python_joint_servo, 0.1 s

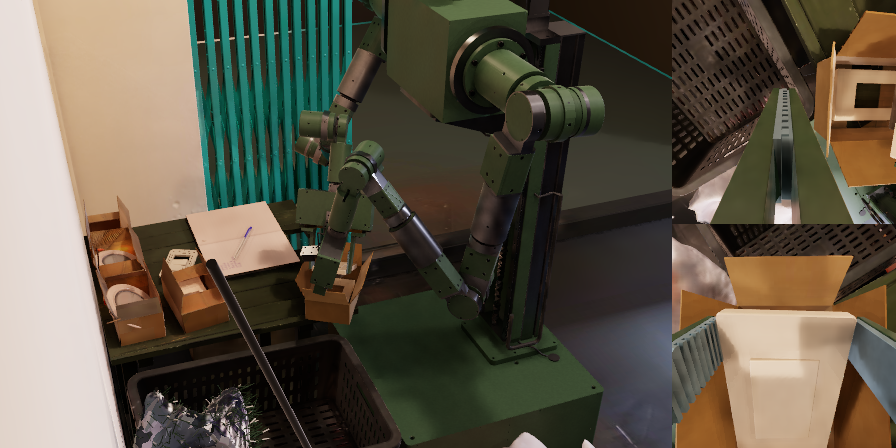R joints 124 -101 -140 -100 22 102 5, 369 85 116, 24 38 -90, 84 -54 0, 72. L joints -94 -100 132 -132 0 126 -12, 421 170 128, 14 -24 -96, -52 -84 13, 0. Torso joints 543. Base. Camera 888 1504 1128, -30 -80 -52, -94 35 0
right.servo_j([2.171, -1.767, -2.437, -1.747, 0.384, 1.787, 0.091])
right.gripper.move(0.072)
left.servo_j([-1.646, -1.742, 2.307, -2.301, -0.007, 2.203, -0.204])
left.gripper.move(0.000)
torso.move(0.543)
base.move(0.000, 0.000, 0.000)

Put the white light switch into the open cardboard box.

right.servo_j([2.152, -1.740, -2.464, -1.720, 0.380, 1.719, 0.093])
right.gripper.move(0.058)
